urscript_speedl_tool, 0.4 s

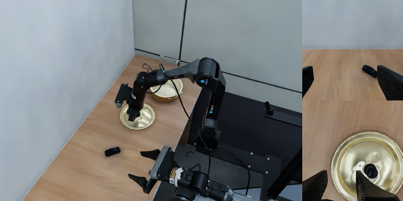R -76 925 754, -22 97 6, 22 -1 98, 43. L -41 850 462, -89 22 41, 42 -2 91, 91. Camera 1007, 0 74 67, 100 -1 0

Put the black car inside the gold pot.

speedl(in_tool([0.045, -0.117, 0.014, 0.09, -0.05, -0.44]), a=5) # right
rq_move(134) # right
speedl(in_tool([0.000, 0.000, 0.000, 0.00, 0.00, 0.00]), a=5) # left
rq_move(0) # left
